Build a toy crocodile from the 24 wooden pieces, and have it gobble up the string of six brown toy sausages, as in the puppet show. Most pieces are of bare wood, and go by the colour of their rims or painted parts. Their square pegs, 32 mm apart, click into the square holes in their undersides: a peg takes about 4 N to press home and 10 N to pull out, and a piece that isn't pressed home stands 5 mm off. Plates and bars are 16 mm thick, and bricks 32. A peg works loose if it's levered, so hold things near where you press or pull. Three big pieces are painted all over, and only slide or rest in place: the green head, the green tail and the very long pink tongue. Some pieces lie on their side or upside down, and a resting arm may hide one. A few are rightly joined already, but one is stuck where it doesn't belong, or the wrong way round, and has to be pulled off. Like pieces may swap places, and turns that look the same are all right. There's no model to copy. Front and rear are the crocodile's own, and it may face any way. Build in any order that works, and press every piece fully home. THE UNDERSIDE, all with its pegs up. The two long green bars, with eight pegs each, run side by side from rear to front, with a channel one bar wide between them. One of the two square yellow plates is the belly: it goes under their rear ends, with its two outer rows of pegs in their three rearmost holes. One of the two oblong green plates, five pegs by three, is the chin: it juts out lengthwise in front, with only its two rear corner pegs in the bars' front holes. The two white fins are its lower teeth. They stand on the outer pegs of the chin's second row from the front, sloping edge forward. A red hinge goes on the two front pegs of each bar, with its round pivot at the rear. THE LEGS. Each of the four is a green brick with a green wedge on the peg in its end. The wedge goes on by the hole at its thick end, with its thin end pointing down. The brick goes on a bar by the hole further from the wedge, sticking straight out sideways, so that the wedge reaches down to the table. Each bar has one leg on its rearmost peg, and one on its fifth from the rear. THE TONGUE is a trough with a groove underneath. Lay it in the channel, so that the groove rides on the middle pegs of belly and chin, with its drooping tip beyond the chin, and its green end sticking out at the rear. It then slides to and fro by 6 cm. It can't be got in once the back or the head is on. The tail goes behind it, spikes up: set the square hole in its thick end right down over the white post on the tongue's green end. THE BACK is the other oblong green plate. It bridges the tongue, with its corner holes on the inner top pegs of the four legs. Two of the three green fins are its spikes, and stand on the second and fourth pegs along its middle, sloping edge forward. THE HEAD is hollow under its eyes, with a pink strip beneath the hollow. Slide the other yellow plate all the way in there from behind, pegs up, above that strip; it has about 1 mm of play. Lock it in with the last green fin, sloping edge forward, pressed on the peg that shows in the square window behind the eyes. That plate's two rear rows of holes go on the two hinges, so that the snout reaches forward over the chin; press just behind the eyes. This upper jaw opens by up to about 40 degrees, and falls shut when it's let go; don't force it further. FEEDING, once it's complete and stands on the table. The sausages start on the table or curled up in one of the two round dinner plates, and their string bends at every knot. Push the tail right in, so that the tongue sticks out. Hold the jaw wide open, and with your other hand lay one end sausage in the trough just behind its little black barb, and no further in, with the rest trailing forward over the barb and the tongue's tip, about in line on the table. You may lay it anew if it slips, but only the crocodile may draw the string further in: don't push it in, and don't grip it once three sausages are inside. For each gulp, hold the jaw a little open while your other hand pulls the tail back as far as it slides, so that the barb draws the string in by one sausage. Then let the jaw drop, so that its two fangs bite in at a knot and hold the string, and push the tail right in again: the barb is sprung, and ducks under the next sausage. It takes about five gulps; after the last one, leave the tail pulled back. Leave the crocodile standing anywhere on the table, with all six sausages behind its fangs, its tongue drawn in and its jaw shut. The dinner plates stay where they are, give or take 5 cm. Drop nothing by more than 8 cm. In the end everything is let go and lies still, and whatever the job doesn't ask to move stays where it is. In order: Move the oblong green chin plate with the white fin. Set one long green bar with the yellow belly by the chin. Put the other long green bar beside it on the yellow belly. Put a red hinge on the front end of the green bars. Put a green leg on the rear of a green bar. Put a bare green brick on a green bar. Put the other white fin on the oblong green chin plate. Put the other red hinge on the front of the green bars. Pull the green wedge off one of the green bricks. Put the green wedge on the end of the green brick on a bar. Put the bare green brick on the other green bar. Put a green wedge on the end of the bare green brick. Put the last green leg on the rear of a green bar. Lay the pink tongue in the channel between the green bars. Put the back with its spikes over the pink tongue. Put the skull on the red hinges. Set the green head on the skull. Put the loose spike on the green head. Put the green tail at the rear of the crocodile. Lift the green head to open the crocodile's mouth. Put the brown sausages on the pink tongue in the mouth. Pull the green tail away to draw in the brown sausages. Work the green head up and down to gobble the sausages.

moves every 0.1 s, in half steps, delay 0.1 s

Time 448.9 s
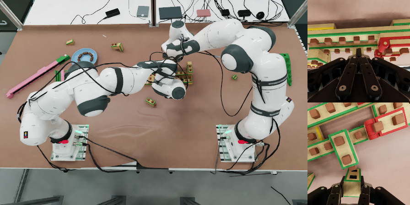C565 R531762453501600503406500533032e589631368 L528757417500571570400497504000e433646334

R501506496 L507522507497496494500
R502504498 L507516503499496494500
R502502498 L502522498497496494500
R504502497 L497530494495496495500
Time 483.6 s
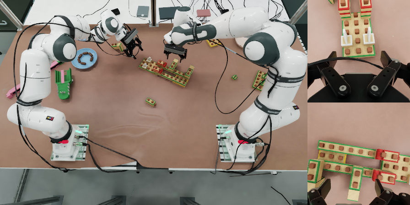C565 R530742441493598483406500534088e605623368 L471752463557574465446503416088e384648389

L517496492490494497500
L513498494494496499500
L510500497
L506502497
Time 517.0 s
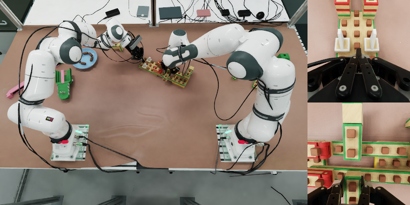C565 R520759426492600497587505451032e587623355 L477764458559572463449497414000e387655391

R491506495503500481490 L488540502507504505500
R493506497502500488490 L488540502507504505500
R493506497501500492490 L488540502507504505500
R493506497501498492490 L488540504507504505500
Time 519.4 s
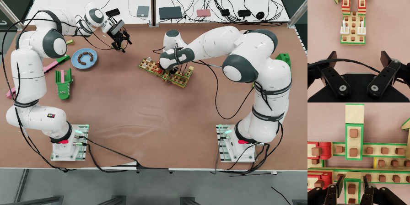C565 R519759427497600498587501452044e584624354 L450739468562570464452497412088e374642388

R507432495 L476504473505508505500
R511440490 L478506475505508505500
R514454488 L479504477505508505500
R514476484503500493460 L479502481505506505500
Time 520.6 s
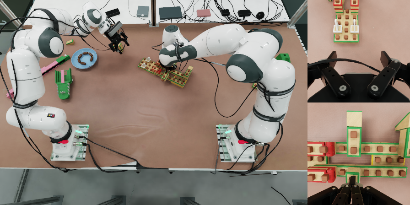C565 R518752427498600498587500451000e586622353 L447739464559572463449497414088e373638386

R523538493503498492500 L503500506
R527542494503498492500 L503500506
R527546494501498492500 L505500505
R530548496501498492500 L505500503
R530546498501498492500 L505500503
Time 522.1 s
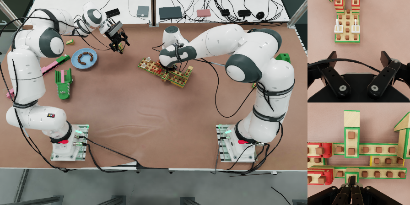C565 R519754427499600497587500450000e586622353 L448740464559572463449497414088e373639386

R512496488503498495500
R507478493506498497500
R507450495506498497500
R506428497506498497500
R510420497506498497500
R518420497503498495540
R524428499503500493540
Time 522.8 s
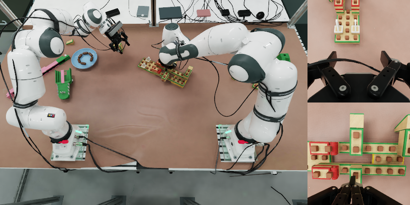C565 R517746428497600499587502451001e588620351 L448740464559572463449497414088e373639386

R526440500503500493540
R526450500503500492540
R524460501503500492540
R524464499501500492540
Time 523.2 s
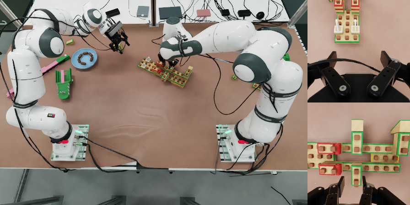C565 R518739429497600499587502451051e590618350 L448740464559572463449497414088e373639386

R522466499503498493537
R524466499503498493524
R524464499503498493512
R524466497501498494500
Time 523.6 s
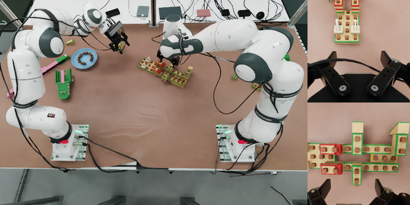C565 R518737429497600499587502451088e591617349 L448740464559572463449497414088e373639386

R524472497501498494500
R524478497503498493500
R521482495503498493500
R521484495503498493500
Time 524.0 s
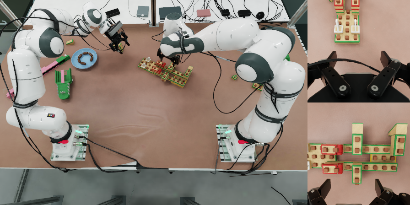C565 R519735430498600499587502451088e592617349 L448740464559572463449497414088e373639386

R519486493
R513490492
R509496491
R505500491
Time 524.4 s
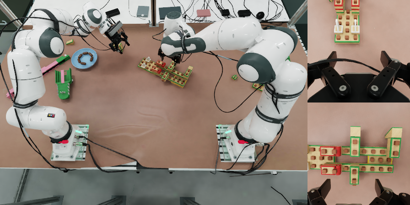C565 R521733429500600500587500451088e593616348 L448740464559572463449497414088e373639386

R503504495
hold
R499502504
R497500505
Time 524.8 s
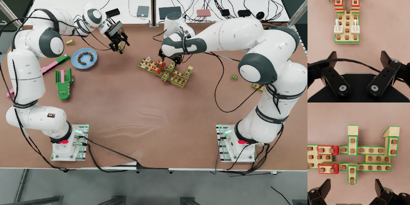C565 R522733428500600500587500451088e593615347 L448740464559572463449497414088e373639386

R497500505
R497500505
R497500505
R497500505
R497500505
R496500503
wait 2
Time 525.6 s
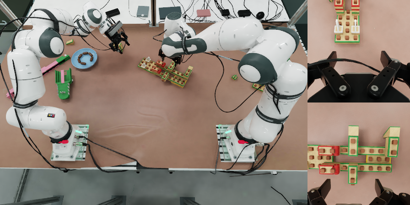C565 R522733429500600500587500451088e593615347 L448739464559572463449497414088e373639386

hold
L496502501e498500500
L487506508499494504500e496500501
L474512518497488508500e494500501
L460518530496480513500e490502503
L444526544494470517500e488504504
L429534557493462523500e487506506
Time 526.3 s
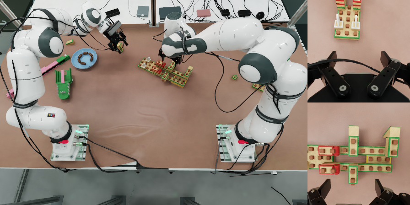C565 R522733429500600500587500451088e593615347 L443741467558574465457491410088e372639386

L414542565492456527500e485508506
L401546571492450529500e483510508
L390550576490444532500e481512511
L378554580490438532500e479514511
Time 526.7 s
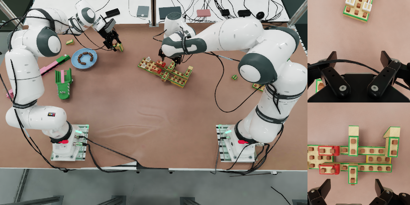C565 R522733429500600500587500451088e593615347 L428745477553581475482482403088e369639387

L368556581489432534500e478516513
L360558582491428534500e478520513
L352556582490426532500e476520514
L348552580492422531500e476522514
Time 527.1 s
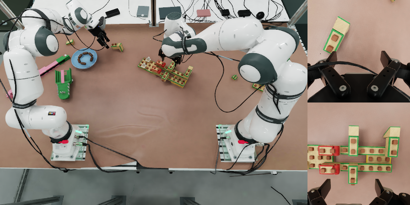C565 R522733429500600500587500451088e593615347 L406750488545589488522476405088e364640388

L341548577494420529500e474522514
L337544576496420529500e474522514
L336538570498420527500e474522514
L336534566499420524500e474524514
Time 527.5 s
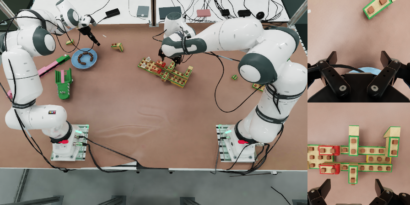C565 R521733429500600500587500451088e593615347 L381755498533595501562479424088e359641388

L337530562501422522500e474524514
L340526557505424521500e476524514
L346522554507426519500e476526514
L355520549508430517500e478526513
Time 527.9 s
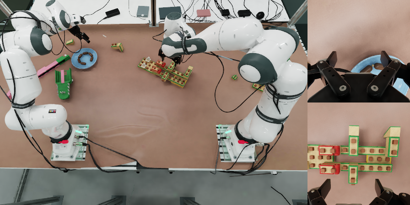C565 R521733429500600500587500451088e593615347 L355757505519597512589488456088e355642389

L363516544508436515500e480526513
L372514538510440513500e480526513
L384512535510446511500e482526513
L395512531510452511500e484526512
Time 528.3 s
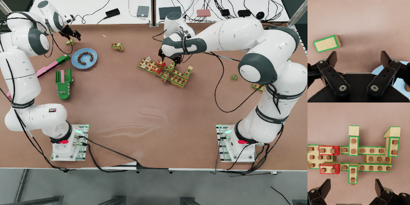C565 R521733429500600500587500451088e593615347 L335757509507598520599495488088e351643389

L411512529509460509500e488526512
L425510527509468507500e490524512
L443512524509476507500e494524513
L459512522507484505500e498522512
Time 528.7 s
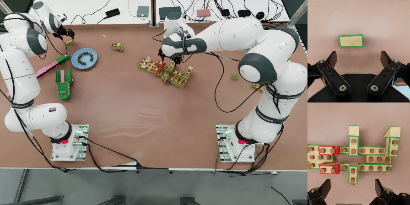C565 R521733429500600500587500451088e593616347 L324756510500597524600498507088e348644389

L477514520505490505500e502520512
L486514518503496506500
L490514518
L491512520
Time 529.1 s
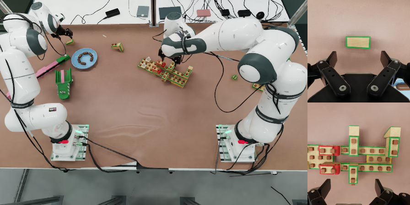C565 R521733429500600500587500451088e593616347 L322756510499597524599498511088e348644389

L493514519
L492512517
L496510513
L497506507
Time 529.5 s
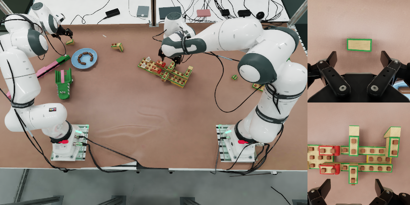C565 R521733429500600500587500451088e593616347 L321758512498597525599500511088e348646390

hold
L498496498
L499494496
L499496496
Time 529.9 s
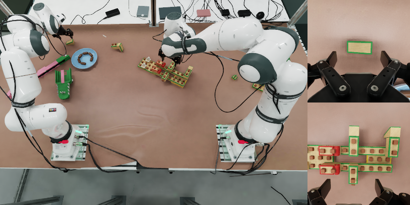C565 R521733429500600500587500451088e593616347 L320758513497597526599501511088e349647390

L501496494
L501498494
L501498494
L501498494
L501498494
L501498494
L501498494
L501498494
L501498494
L501498494
L501498494
L501498496
L501498496
hold
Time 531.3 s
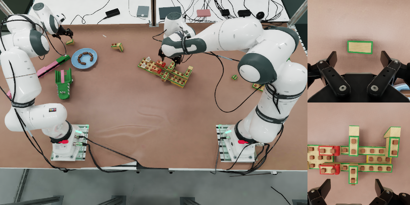C565 R521733429500600500587500451088e593616347 L320758513497597525599501511088e349647390

hold
hold
hold
hold
